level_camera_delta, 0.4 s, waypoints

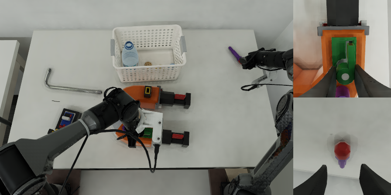R 413 802 512, -29 79 54, -88 0 -47, 39. L -18 745 196, 16 99 -2, -10 -1 -99, 21. Camera 856, 1 92 39, 100 -1 0

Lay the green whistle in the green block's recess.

R500499500500500499501 L500508501499500501486
